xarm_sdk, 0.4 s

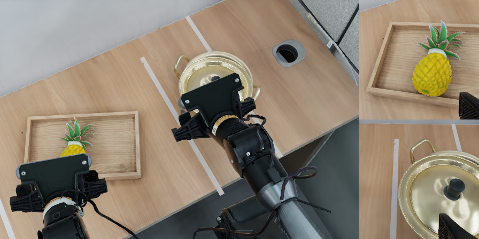R 227 -164 167, 72 -3 -69, -2 -100 2, 72. L 218 146 149, 70 -2 -72, -18 -97 -15, 92. Camera -113 48 979, 37 -18 -91, -43 -90 0
right.set_servo_cartesian([226.8, -163.5, 167.1, 178.6, -46.0, -0.3])
right.set_gripper_position(666)
left.set_servo_cartesian([218.4, 146.1, 149.3, -167.9, -42.9, -19.0])
left.set_gripper_position(850)

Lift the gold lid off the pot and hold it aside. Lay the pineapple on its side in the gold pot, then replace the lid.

right.set_servo_cartesian([251.5, -191.9, 168.7, 179.8, -28.1, -7.9])
right.set_gripper_position(545)
left.set_servo_cartesian([243.5, 129.7, 141.5, -173.4, -22.7, -21.7])
